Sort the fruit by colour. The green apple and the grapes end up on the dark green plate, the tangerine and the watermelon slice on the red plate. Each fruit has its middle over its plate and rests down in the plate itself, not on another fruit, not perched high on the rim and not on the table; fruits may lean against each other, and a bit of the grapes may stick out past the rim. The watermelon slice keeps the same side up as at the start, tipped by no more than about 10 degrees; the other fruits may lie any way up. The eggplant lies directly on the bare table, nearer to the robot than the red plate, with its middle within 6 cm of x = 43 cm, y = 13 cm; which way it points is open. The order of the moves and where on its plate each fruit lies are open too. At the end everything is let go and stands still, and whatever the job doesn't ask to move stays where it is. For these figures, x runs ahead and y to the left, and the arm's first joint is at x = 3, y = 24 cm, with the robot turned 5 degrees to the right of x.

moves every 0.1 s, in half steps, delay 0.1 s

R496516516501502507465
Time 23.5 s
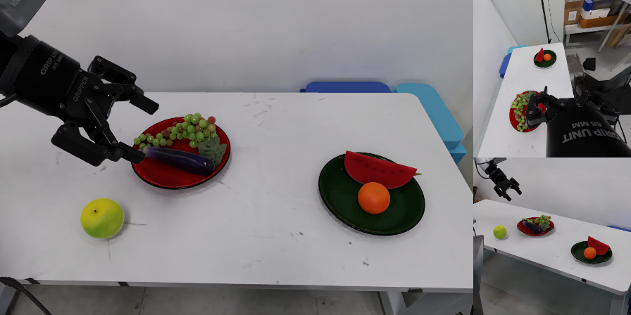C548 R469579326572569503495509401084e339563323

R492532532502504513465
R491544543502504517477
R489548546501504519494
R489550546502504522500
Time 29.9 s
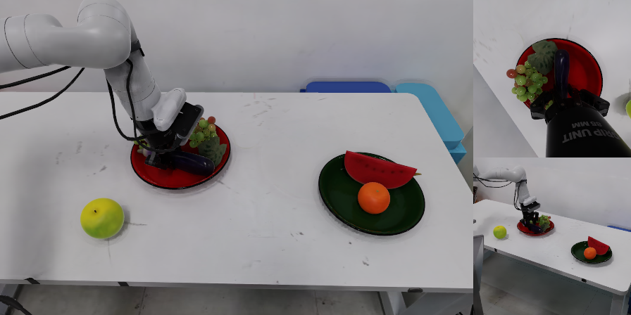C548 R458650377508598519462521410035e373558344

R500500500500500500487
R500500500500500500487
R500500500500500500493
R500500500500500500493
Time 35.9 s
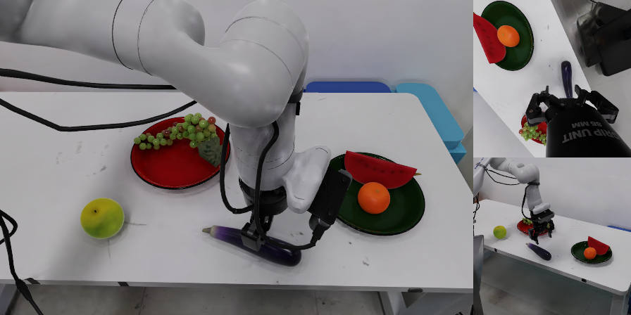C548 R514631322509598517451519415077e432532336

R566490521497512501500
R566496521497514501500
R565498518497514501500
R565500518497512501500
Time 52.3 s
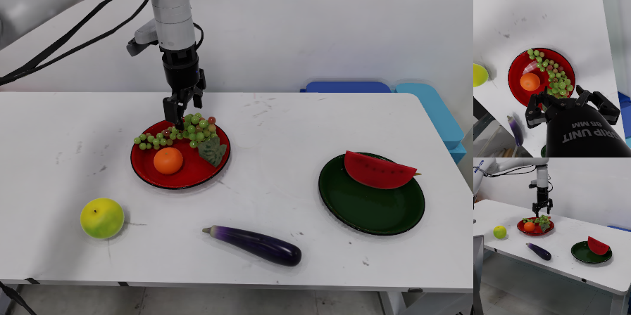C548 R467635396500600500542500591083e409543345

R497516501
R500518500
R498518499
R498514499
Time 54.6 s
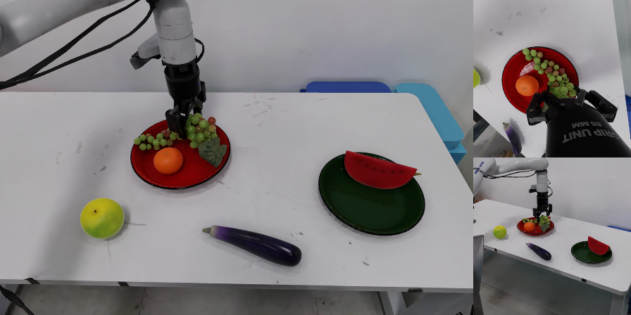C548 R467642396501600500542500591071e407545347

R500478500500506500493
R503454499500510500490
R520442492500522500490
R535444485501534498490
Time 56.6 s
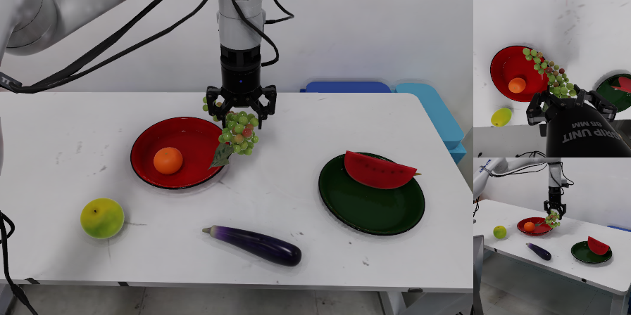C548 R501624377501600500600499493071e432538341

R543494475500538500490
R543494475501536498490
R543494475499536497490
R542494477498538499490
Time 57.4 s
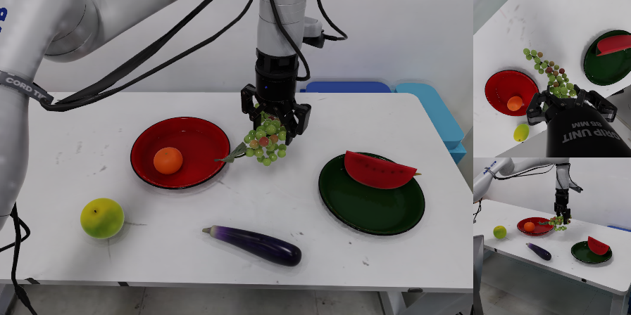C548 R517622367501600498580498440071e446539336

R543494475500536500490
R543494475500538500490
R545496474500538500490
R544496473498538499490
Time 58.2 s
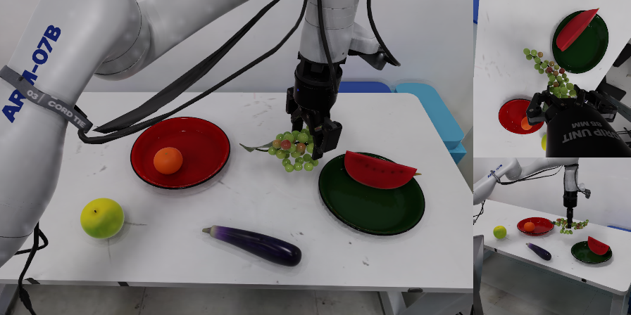C548 R534620358501600497536496407071e462541329

R545494474504536497490
R546496472502538496490
R546498472503538495490
R546502472505536496490
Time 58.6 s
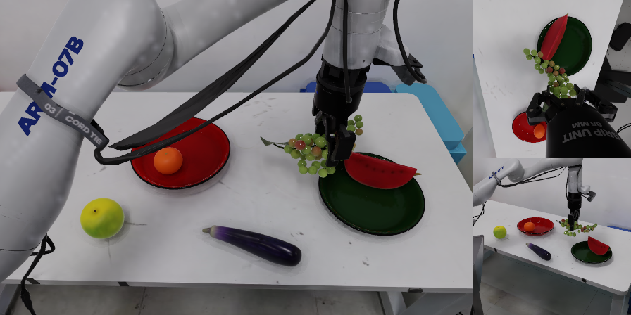C548 R544620353503600498505498400071e470541324

R545504470505536496490
R547504471506536494490
R547508471507538495490
R546510472506538497490
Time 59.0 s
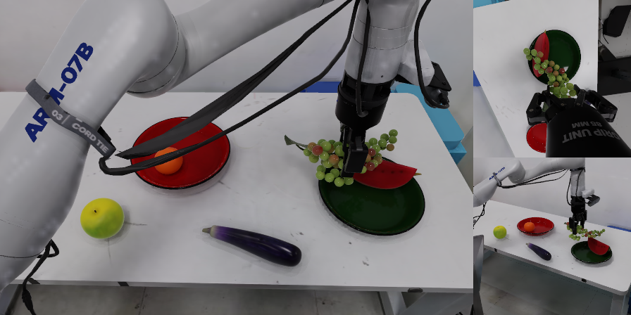C548 R552621348506600501481502402071e473542322

R544520471503538499490
R544530471502536501490
R533542477499534506490
R521542482497530510490
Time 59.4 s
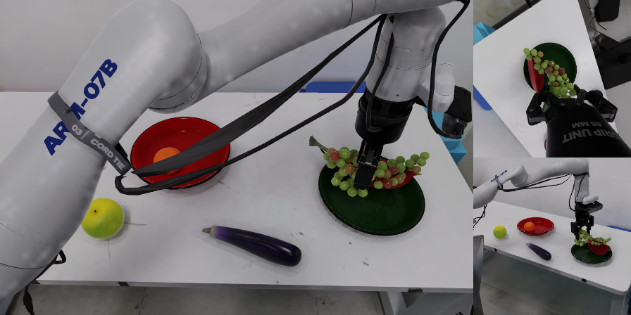C548 R560626343506600501451504413071e481547317

R514538487495520509490
R510532489496508507490
R506528494
R503524495498502504490e522520484
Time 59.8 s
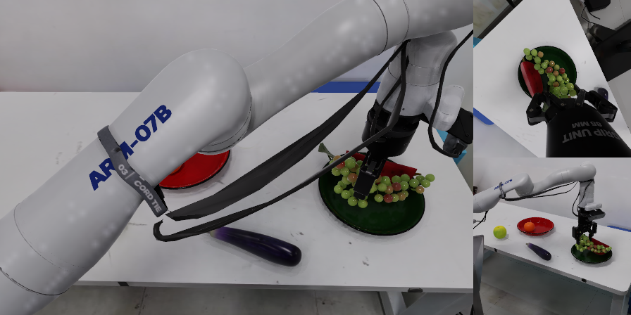C548 R562633342501600499444499417071e491554311

R499516497e525522479
R501514498498500504490
R501512498e531528471
R505514496
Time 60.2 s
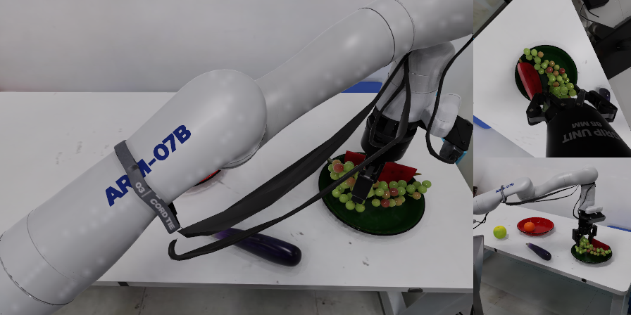C548 R562636342499600498443497418071e494558308

R504514493498502504490
R501510498e520522479
R502508496
R503504495
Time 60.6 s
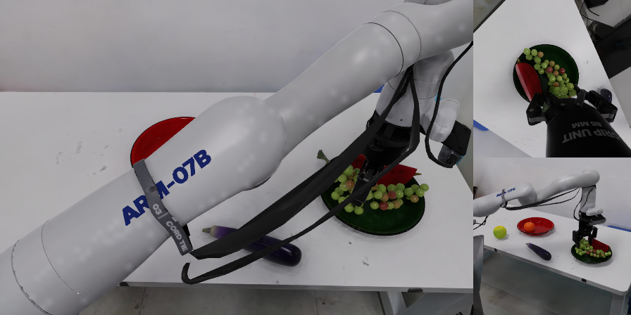C548 R562638342498600497442496418071e498562305

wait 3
R501504498
R501508498
R501512498500498500490
R501508498
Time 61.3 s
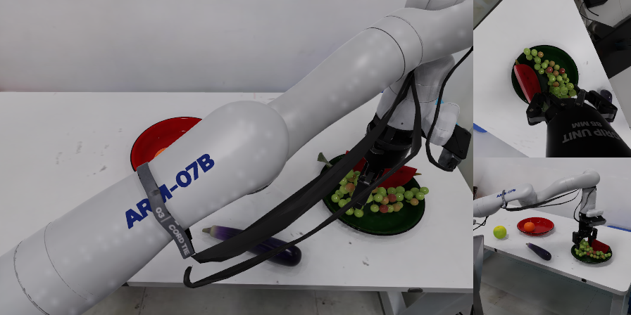C548 R562640341497600497443496418071e498562305

R501508498e469478538
R500510500e461474545
R498508504e469480538
R497502505
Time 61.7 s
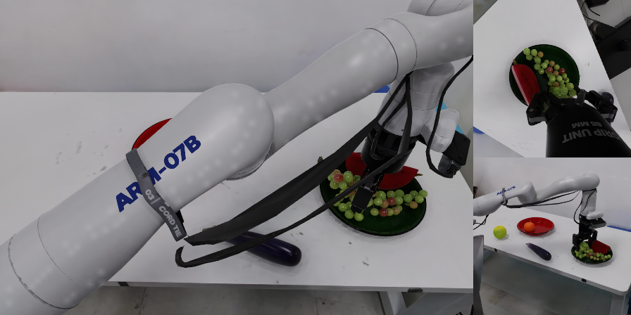C548 R562642341497600497443496418071e495561309

R498506504
R500500500
R500500500
hold
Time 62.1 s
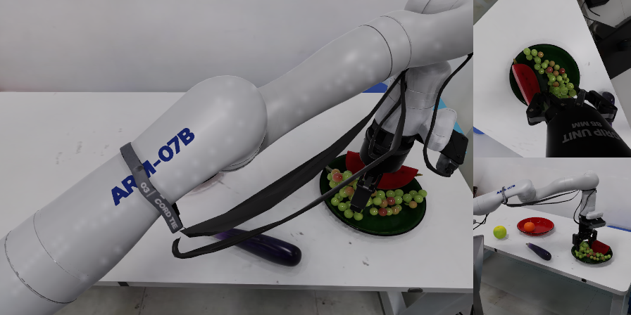C548 R562642341498600497443496418071e494560310

hold
R501502498500500500514
R500502500500500500514
R500500500500500500510
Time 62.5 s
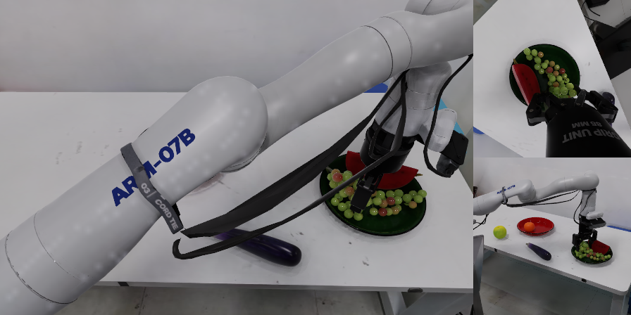C548 R562642341497600497443496418078e494560310

hold
hold
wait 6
R500478500502500496500
R502458501503500495500
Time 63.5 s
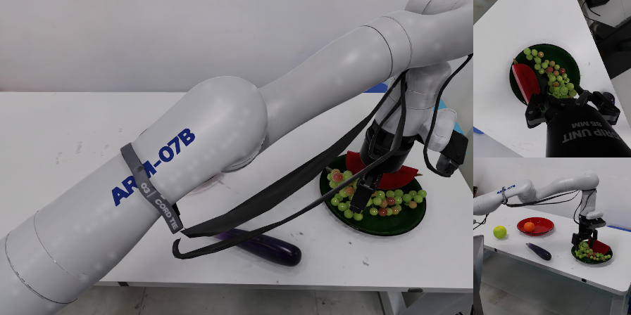C548 R563641340498600497443497418083e492558311

R504432514509496487500
R511424522516490479500
R518428534518488478500e423424534
R524432549517486480500e449446516
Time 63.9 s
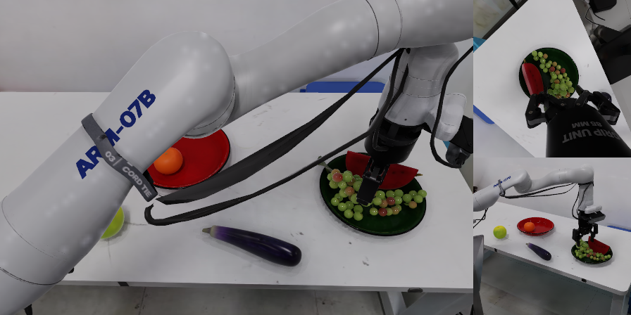C548 R565632342506600504447506416083e485550315

R526462554515488485493
R533490554513488489493
R529506547511490492487
R527510539508492493487
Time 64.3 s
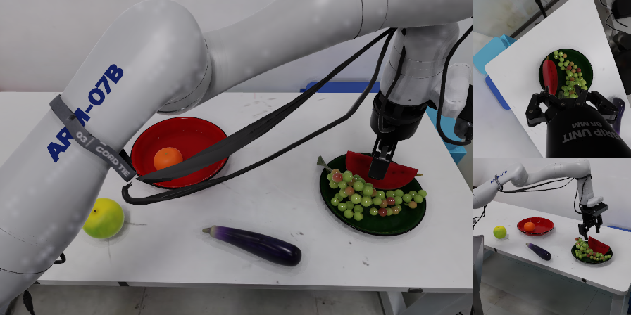C548 R571625353516598515456521412076e480544317

R522512527505494496487
R511506517504496497490
R510508512504498497494
R510508515504498497500
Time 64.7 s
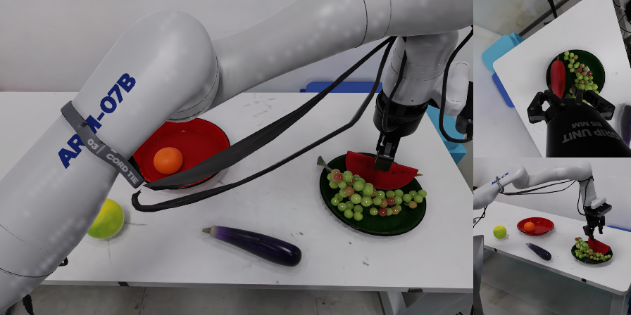C548 R574627358518596520461525412060e482546316

R509506518
R507506513503498499500
R507508508504498497500
R507506508
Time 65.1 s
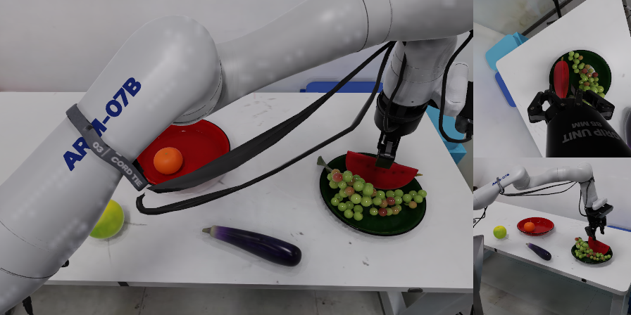C548 R576628361519596522462528412059e483547316

R504504514501498498500
R504504514
R505504507503498499500
R503502504
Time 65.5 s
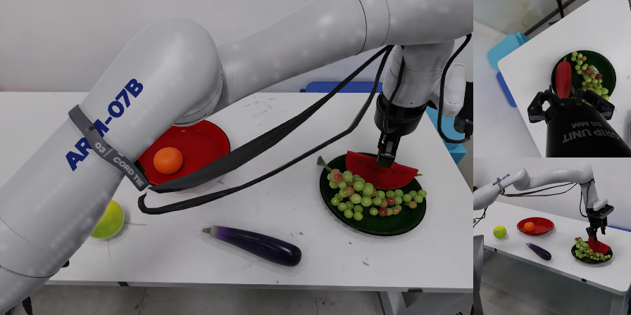C548 R577629363520595523464529411059e483548317

hold
hold
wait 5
R503520499498500504500
R503538499497500505500
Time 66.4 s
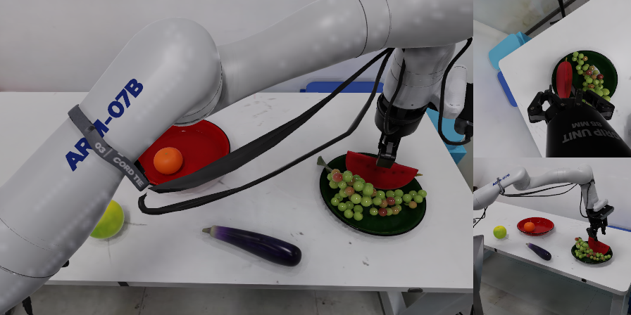C548 R577630364520595524464530412059e483549317

R503554495495500504500
R503550495
R500540500498500504500
R498524499
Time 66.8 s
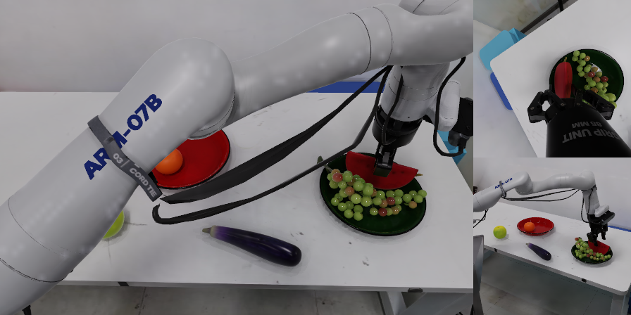C548 R578639364517596522463527411059e486554317

R502520496
R501520498
R499522497
R498518499499500502500
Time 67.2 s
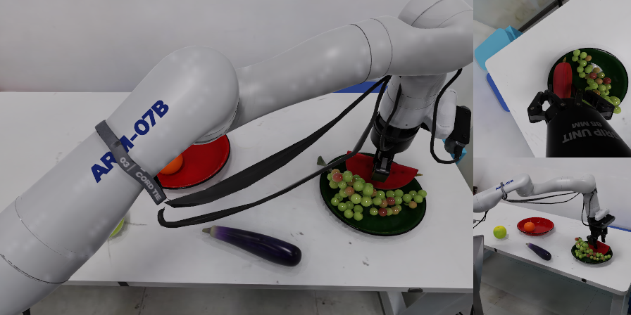C548 R578642363517596522463527411059e487556317

R498514499e506516501
R500514500
R502516496497502501500
R501514498
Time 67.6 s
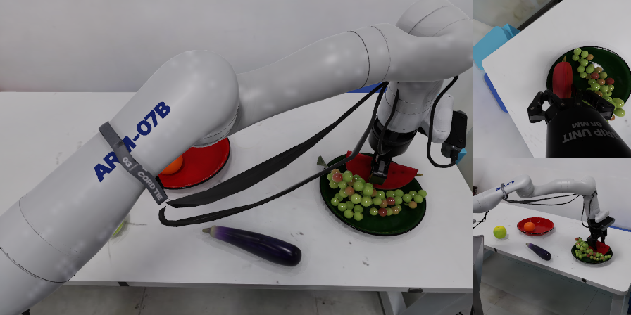C548 R578645364516596522462526411059e487557318

R502510496
R500506496
R500502496
R501502498
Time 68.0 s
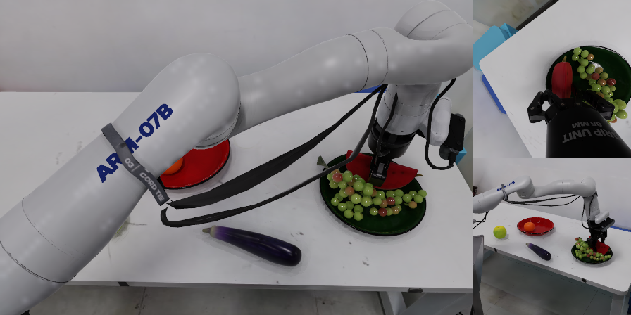C548 R578646363516596521462526411059e487558318

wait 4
R500500500500500500495
R500500500500500500495
R500500500500500500490
R500500500500500500490
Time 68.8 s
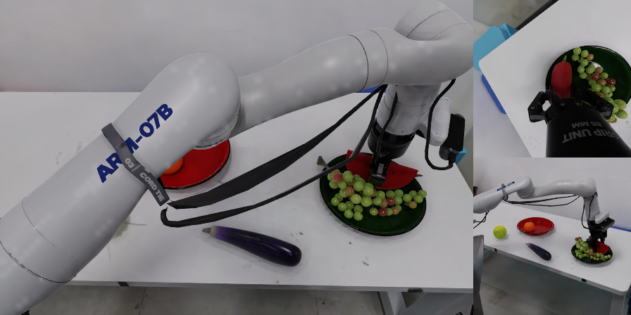C548 R578646363516596521462526411054e487558318

R500500500500500500490
R500500500500500500495
R500500500500500500495
R500474500501500498495
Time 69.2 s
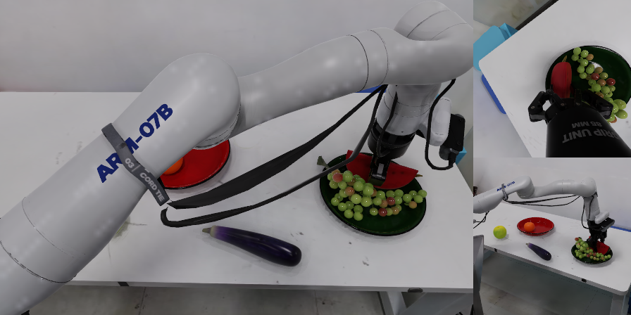C548 R578646363516596521462526411052e487558318

R499450502501500498505
R482432509502500496500
R468432513
R451444519
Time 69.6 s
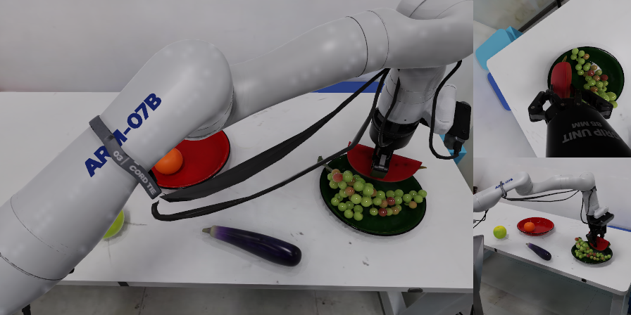C548 R575636363517596522462526411052e483552319

R441456526499500502500
R433470524496502503500
R432474525
R431482524499500502500
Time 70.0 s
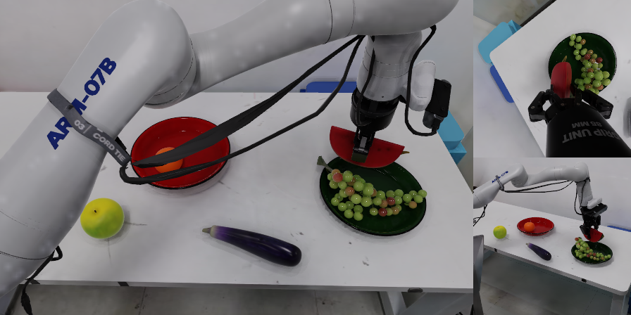C548 R564630367516597520461525411052e473546325

R430484526
R430490526
R429492528500502500500
R427494527
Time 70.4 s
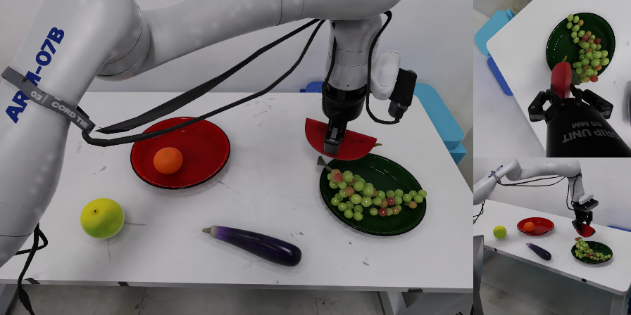C548 R549628371515597520459524412052e458541332

R427494527
R427496527
R427496527498500499500
R427498527
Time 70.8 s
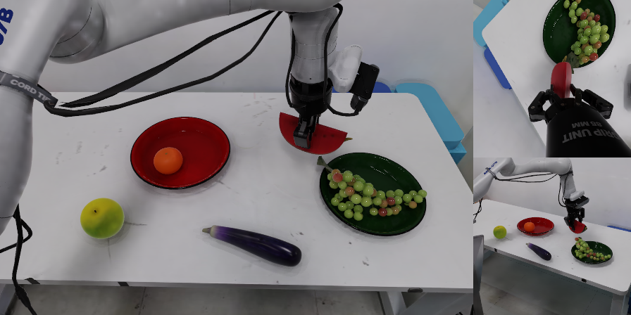C548 R537628375515597519459524412052e445539337

R427498527
R428498525500502500500
R428496525
R428496525
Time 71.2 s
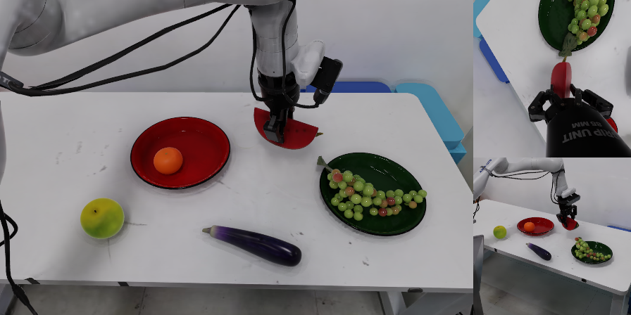C548 R521628380516597518457523413052e429539341

R428498525
R428498525500500500500e434512513
R428498525e434514513
R430500522498500499500
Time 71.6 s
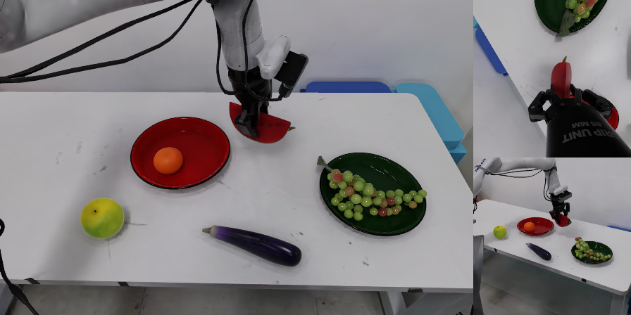C548 R507628385515597519457524413052e416540343

R430502522
R429500523498500499500
R429502523
R429506523500500500500
